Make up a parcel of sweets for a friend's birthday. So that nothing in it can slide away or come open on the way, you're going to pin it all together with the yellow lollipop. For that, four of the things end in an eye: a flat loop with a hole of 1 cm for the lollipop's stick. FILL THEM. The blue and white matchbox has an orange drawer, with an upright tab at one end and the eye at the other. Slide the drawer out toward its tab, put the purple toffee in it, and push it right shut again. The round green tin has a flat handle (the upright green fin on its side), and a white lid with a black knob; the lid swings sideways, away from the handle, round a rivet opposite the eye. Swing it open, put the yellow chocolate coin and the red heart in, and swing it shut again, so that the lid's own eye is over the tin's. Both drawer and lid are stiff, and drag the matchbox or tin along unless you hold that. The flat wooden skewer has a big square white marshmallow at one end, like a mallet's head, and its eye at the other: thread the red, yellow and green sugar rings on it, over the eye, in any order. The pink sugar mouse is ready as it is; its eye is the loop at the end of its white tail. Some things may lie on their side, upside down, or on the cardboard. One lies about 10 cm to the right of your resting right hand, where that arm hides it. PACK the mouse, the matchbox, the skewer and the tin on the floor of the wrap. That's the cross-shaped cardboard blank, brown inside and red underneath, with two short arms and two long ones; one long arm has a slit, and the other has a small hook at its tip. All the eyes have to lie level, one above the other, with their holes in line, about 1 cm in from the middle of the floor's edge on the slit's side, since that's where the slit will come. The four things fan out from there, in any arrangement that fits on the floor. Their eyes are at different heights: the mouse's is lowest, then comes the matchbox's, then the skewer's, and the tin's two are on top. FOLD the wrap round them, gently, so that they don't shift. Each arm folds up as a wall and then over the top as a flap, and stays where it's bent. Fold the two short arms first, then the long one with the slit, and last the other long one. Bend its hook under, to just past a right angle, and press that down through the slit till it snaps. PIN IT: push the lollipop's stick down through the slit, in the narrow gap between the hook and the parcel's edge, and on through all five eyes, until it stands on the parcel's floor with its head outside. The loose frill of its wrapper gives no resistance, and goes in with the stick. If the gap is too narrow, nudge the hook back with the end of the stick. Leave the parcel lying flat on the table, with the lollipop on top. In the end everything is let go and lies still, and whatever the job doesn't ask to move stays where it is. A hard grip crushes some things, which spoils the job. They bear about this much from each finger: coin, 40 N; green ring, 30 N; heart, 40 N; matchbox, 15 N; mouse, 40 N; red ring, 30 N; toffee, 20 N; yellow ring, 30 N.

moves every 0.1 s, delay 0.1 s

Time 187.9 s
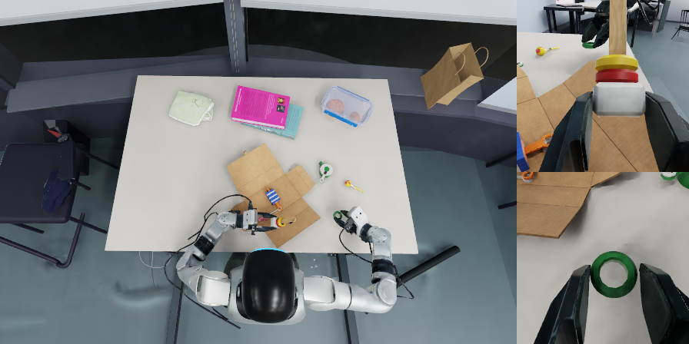C571 R575752296439557555572512568032e589708231 L520745288600505496497496400034e446737251

R449455491507489517490
R449456490506489517490
R449457489506489517490
R449458488506488517490
R450459488505489517490
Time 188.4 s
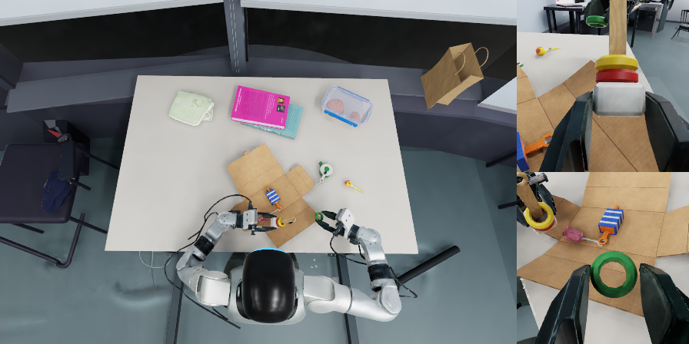C571 R553736292419535547556522580032e589704226 L520745288600505496497496400034e446737251

R461468489503491514490
R472478492502494510490e499508499
R482486495502496507490e499509499
R486491496501497505490
R489494496500498503490
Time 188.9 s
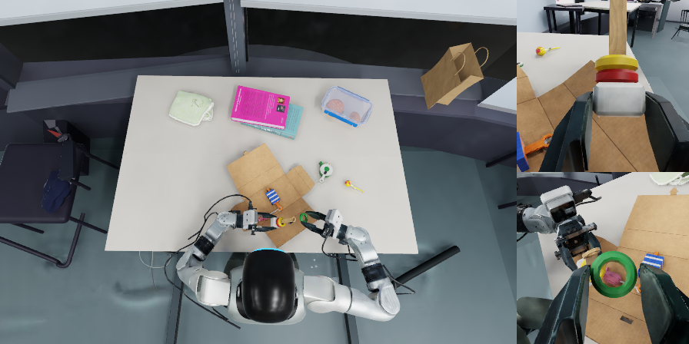C571 R540725289410519539543525587032e589706226 L520745288600505496497496400034e446737251

R490495496500498504490
R491494496500498504490
R491494496500498504490
R491494496500498504490
R493495497500499503490
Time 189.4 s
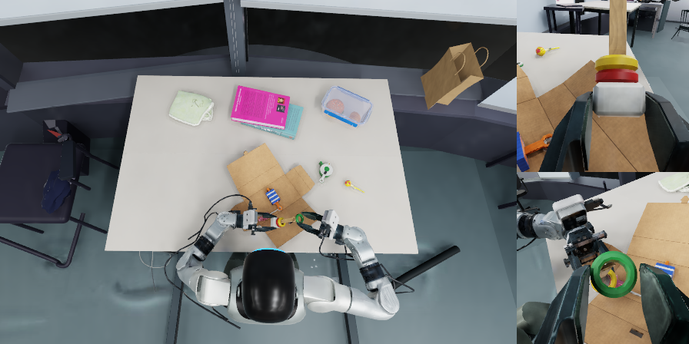C571 R536723288408516537540525588032e589707227 L520745288600505496497496400034e446737251

R496497498
R498498499
hold
hold
hold
hold
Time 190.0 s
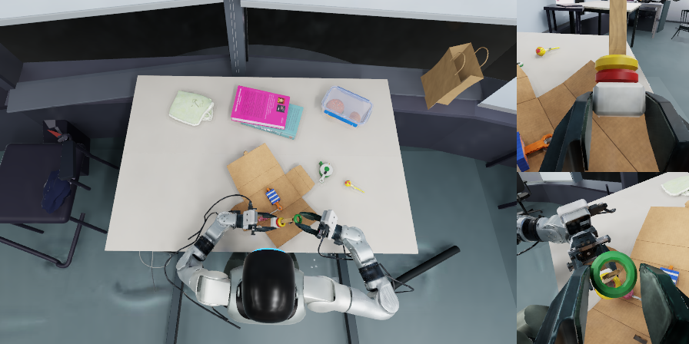C571 R535722288408514536539526589032e589707227 L520745288600505496497496400034e446737251

hold
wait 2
R499501501
R498502501499499501490
R497504501
R497506501
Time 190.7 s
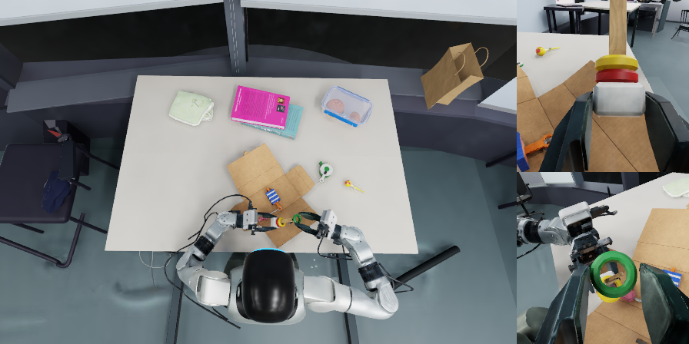C571 R534722288407513536538527589032e589707227 L520745288600505496497496400034e446737251

R496508500
R495510500
R494511500
R493511500
R493511500
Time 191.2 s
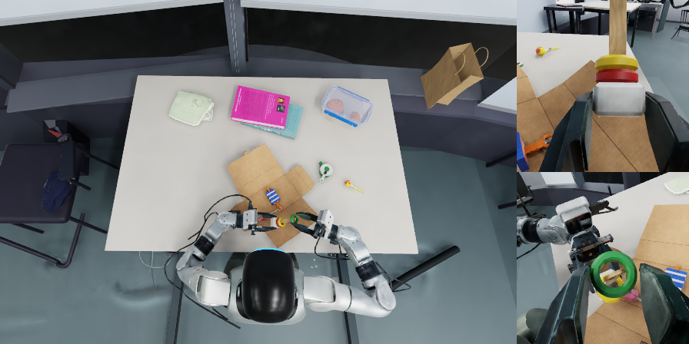C571 R532725288407512536538528588032e588710228 L520745288600505496497496400034e446737251

R493511499
R492512500
R491513500
R491513500
R494510499
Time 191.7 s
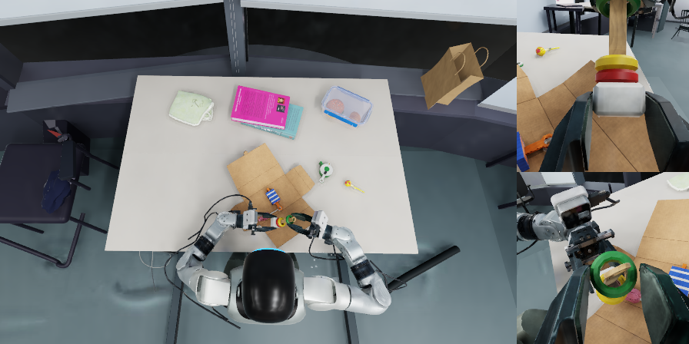C571 R528729288407512535537528588032e587714229 L520745288600505496497496400034e446737251

R495508499
R495507500
R494508500
R495508500
R495508500
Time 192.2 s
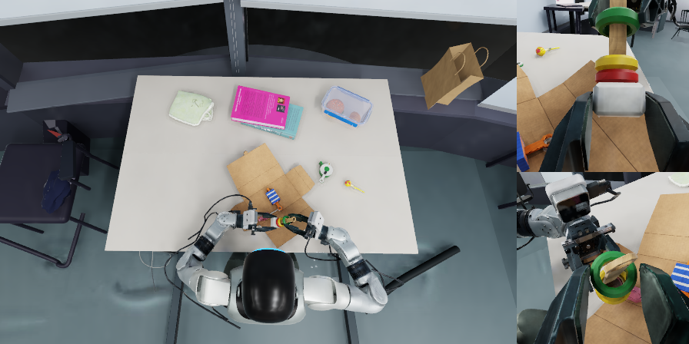C571 R526733288407513535538528588032e586717230 L520745288600505496497496400034e446737251

R496506500
R497504500
R498502499
hold
hold
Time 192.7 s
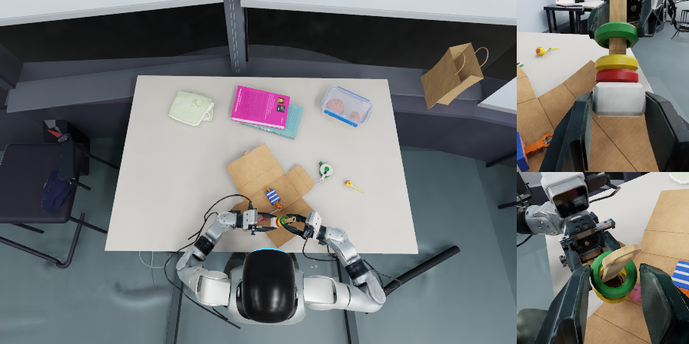C571 R525734288407513535538528588032e586718230 L520745288600505496497496400034e446737251

hold
hold
hold
hold
R500500500500500500514
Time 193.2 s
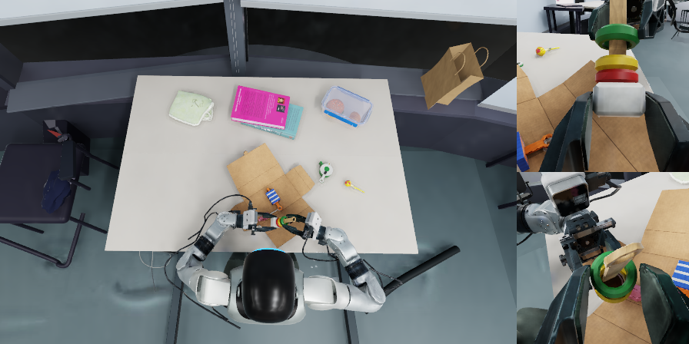C571 R525735288407513535538528588032e586718230 L520745288600505496497496400034e446737251

R500500500500500500513
R500500500500500500509
hold
hold
hold
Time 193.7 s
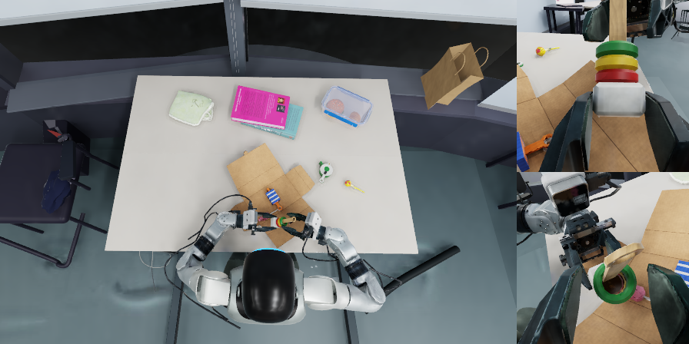C571 R525735288407513535538528588044e586718230 L520745288600505496497496400034e446737251

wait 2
R508503496
R515507492
R522509490
R524509491
R528508505500506496500 L496502505501500506490
R532508518499511493500 L492505510501500512490
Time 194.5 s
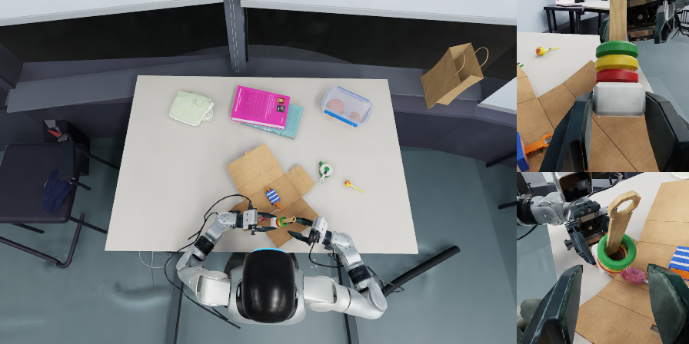C571 R531738285408513536538529588044e586717226 L520745288600506496497496400034e446736252

R529506522498512493500 L492506510501501514490
R530506524497513493500 L491507511500501514490
R533507526496514492500 L490508512500501516490
R530506524496513493500 L490509510500500515490
R531506525496514493500 L490509510500501515490
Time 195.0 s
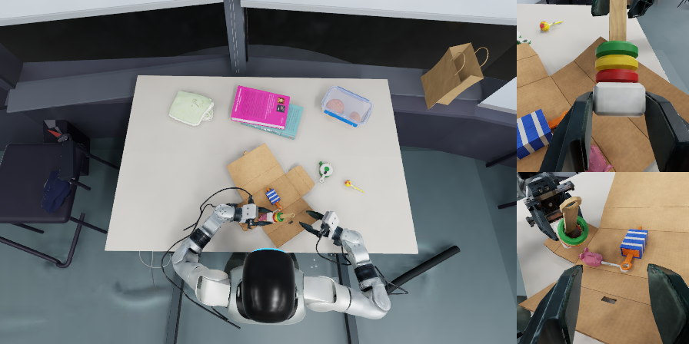C571 R543740293417524550555526580044e587714227 L516747293597526495496498400034e443731257

R533506527496515492500 L489509511501501516490
R530505524497514492500 L489508512501500514490
R529506527496514492500 L488510513500500515490
R529506530496515492500 L488509513500500516490
R526506528496514493500 L488508514501500515490
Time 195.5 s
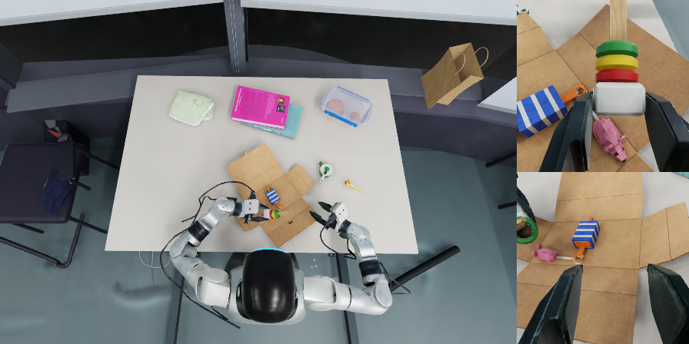C571 R554742304430534563571522567044e588713230 L513749297589545493494498400034e442726263

R524509528495514493500 L486510513500499516490
R523509533495515492500 L486509515501499517490
R521508530496514492500 L486508514501499515490
R519511530495515492500 L486509515501499515490
R517511534495515492500 L485509516501499516490
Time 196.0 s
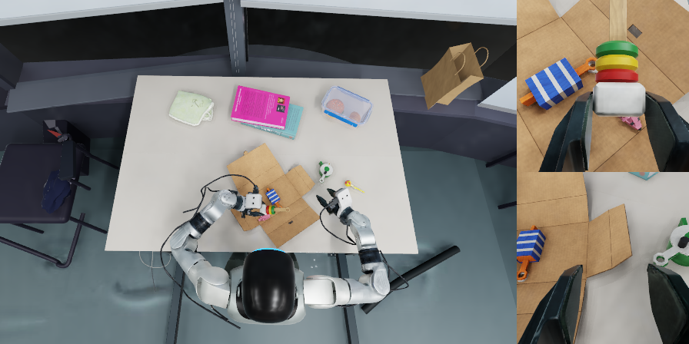C571 R562745317447543573584517551044e587714239 L509752301578563492492498400034e444721269

R514509532495513492500 L486507516501499515490
R516512531494514491500 L486507515501499515490
R516511530495514491500 L486507515501499515490
R515510530495514492500 L487506516502499515490
R513508518496510494500 L490504512501499510490
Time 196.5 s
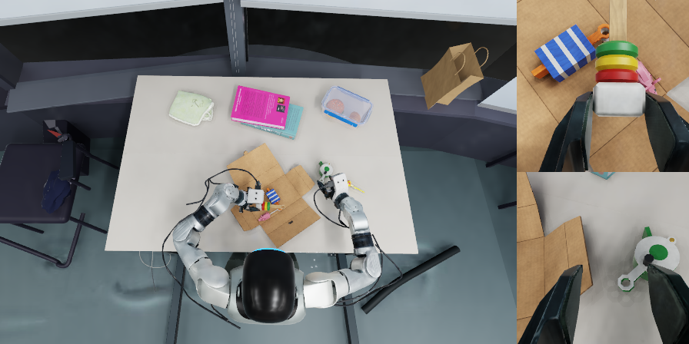C571 R565747332466551579593510534044e584716250 L505755306563578492491497400034e446717274

R512507514497508495500 L493502508501498505490
R511503514498507495500 L495500506501498502490
R509501517499507496500 L497498506
R509501514498507496500 L497498506
R508502511499506497500 L497498506
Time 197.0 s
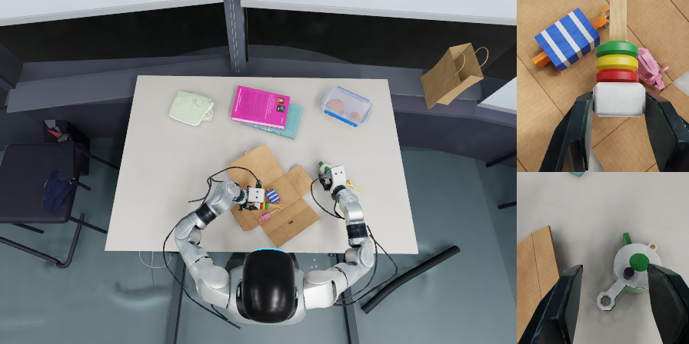C571 R568750338477556580597505524044e581717257 L503757307558581491491496401034e448715276

R508500510499505497500 L498497506
R507499510499504497500 L499497504
R507498510499504497500 L500498503
R507499509499504497500
R506499507500503498500
